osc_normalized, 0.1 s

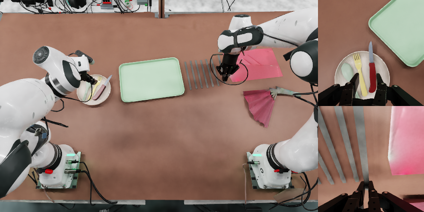R 451 -365 43, -42 -2 -91, 9 -100 -2, 11. L 389 372 146, 25 -16 -96, -57 -82 -1, 39. Camera -97 12 1028, 36 1 -93, 0 -100 -1

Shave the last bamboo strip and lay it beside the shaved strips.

[0.000, -0.003, -0.019, -0.006, -0.006, 0.009, 1.00, 0.000, 0.000, 0.000, 0.000, 0.000, 0.000, 0.14]
